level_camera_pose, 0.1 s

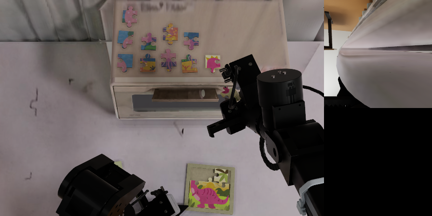R 134 864 402, -29 72 63, -91 -1 -41, 27. L 44 1100 257, 82 37 43, -46 -1 89, 0. Camera 1112, 0 91 41, 100 0 0
R534716351471572563409499459027 L511775314582537543454499589000

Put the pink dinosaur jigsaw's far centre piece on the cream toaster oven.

R535714359486572569402500480000 L510777314581539543453500589000
